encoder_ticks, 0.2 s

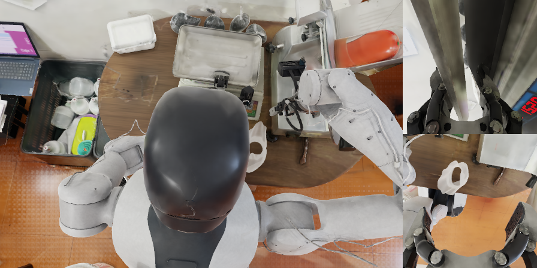R joints 79 -29 -46 -120 29 36 86, 328 -269 355, 17 4 -99, 21 -98 0, 120. L joints 46 -90 -21 -80 131 -9 -67, 535 -62 146, 95 -5 -30, -30 1 -96, 25. Camera -33 -24 1198, 30 2 -95, 9 -100 1
2942,1722,1521,684,2380,2453,3024,120,2566,1022,1814,1141,3536,1942,1288,25

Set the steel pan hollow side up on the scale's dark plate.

2942,1722,1521,684,2380,2453,3024,120,2570,1015,1816,1161,3530,1946,1302,0
